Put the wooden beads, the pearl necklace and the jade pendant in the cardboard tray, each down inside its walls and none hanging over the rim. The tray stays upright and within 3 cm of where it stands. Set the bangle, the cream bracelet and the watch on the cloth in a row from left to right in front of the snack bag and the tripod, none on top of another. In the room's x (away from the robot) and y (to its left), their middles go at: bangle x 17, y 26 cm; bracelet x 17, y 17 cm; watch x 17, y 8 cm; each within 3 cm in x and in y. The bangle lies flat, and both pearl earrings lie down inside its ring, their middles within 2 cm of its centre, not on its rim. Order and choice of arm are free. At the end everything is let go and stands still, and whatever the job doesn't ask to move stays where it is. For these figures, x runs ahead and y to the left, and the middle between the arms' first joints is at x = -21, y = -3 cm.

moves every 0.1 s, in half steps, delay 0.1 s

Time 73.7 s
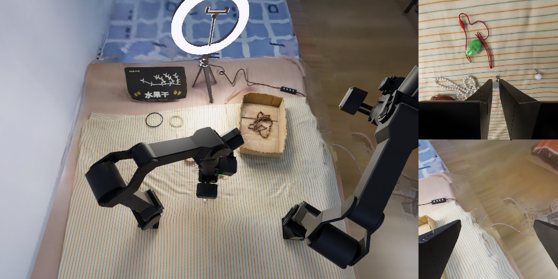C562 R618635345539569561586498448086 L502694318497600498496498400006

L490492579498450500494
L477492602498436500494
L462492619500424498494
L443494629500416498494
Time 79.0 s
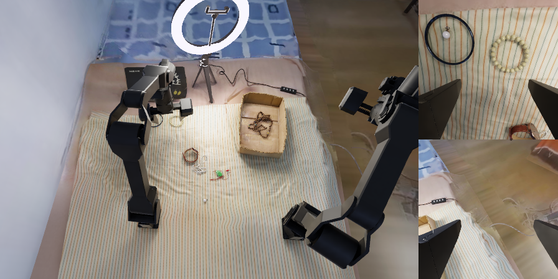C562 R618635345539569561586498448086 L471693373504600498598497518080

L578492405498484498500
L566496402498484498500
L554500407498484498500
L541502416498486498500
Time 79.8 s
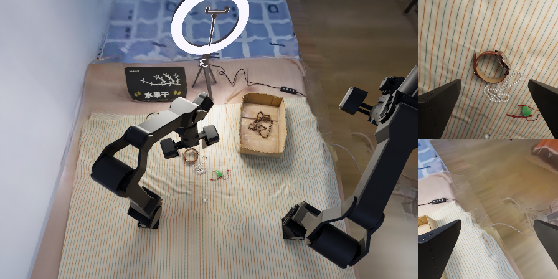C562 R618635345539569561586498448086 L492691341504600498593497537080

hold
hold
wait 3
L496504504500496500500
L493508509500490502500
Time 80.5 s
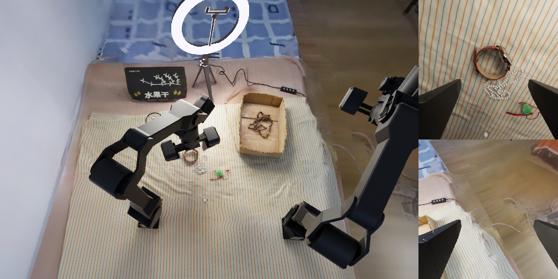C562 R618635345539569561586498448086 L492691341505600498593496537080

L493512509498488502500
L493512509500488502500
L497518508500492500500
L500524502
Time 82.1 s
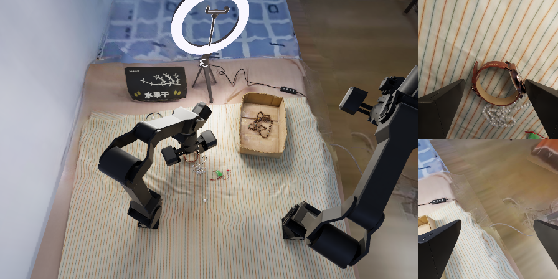C562 R618635345539569561586498448086 L490703343503600498589498545070

L500500498500500500488
L502498500500500500488
L500498498500500500494
L500494500500500500488
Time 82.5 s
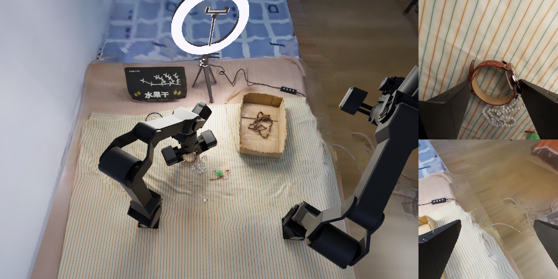C562 R618635345539569561586498448086 L490703343503600498589498545054

L500484500500500500488
L502474502500500500494
L500468500500500498488
L500468500500500498494
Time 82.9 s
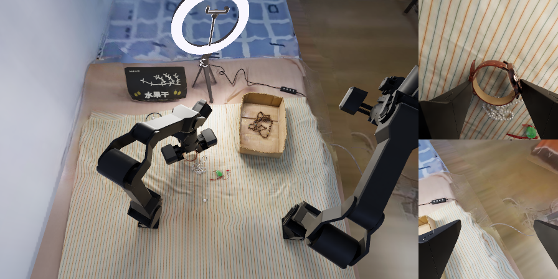C562 R618635345539569561586498448086 L490699343503600498589498545051

L500482500500500500494
L502492500500500500494
L502498500500500500504
hold
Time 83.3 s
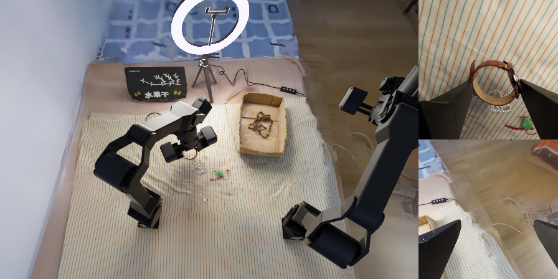C562 R618635345539569561586498448086 L490696343504600498589498545051

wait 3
L503498508500504500500
L509494531502512500500
L518492562502524502500
L523490591502534502500
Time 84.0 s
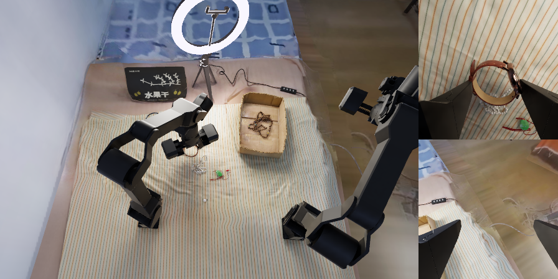C562 R618635345538569561586498448086 L492695349503600498593498538051

L523494607502542502500
L519502612500544502500
L515510610502544502500
L508514597502538502500
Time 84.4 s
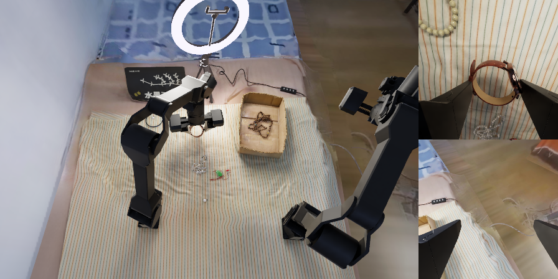C562 R618635345538569561586498448086 L496696367502600497599498513051

L504516575500530502500
L501510546500520500500
L502506518500508500500
hold
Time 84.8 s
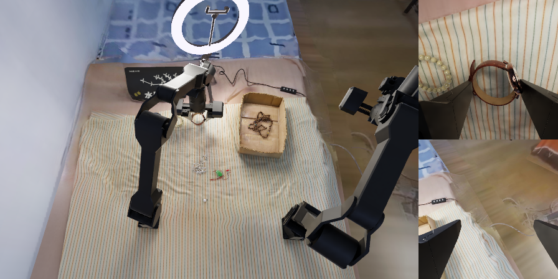C562 R618635345538569561586498448086 L496699380502600497600498495051

hold
hold
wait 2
L500510500
L500522500
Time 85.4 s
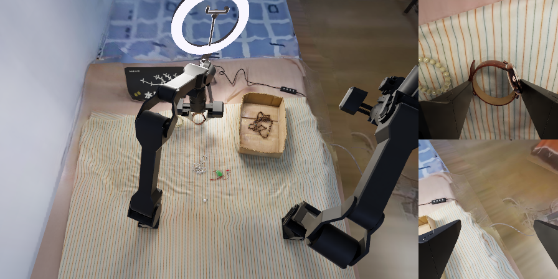C562 R618635345538569561586498448086 L496699380502600497600498494051

L498522500
L500516500
L500506500500500500518
L500506498500502500518
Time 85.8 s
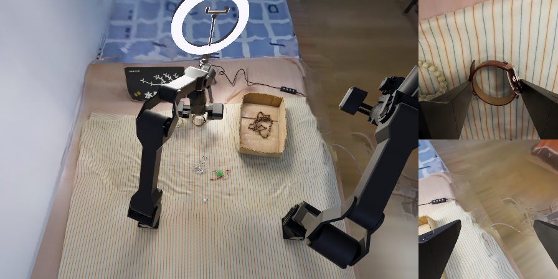C562 R618635345538569561586498448086 L496702380502600497600498494054

L500500498500500500511
hold
L500486500
L500474500
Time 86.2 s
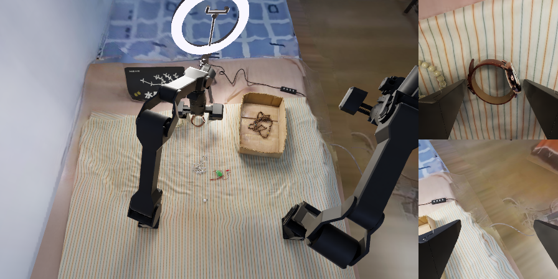C562 R618635345538569561586498448086 L496702380502600497600498494068

L500468500
L500470498
L498472500
L498470500
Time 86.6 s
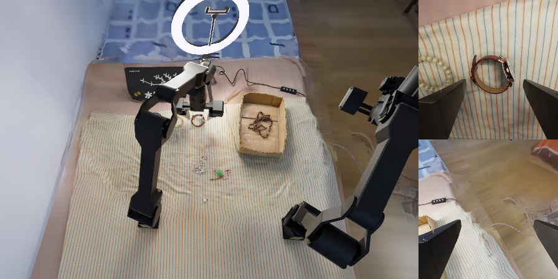C562 R618635345538569561586498448086 L496697380502600497600498494068

L500470498500500500494
L500470498500500500494
L500484500500500500488
L500494500500500500488
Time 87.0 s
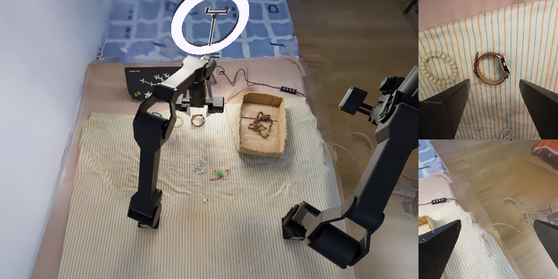C562 R618635345538569561586498448086 L496691380502600497600498494057

L500500500500500500488
L500500500500500500488
L500500500500500500488
L500500500500500500492
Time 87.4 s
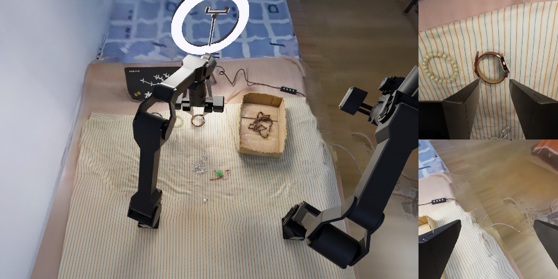C562 R618635345538569561586498448086 L496690380502600497600498494030

hold
hold
L500500500500500500505
hold
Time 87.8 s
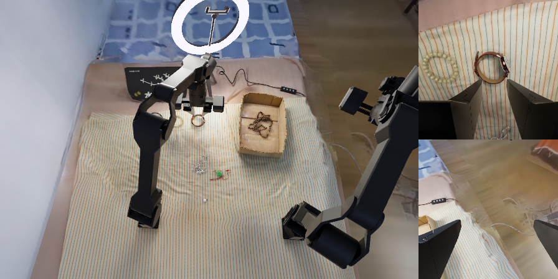C562 R618635345539569561586498448086 L496690380502600497600498494027

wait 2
L502500498
L509500491500496500500
L518502482500490500500
L525502470500484498500
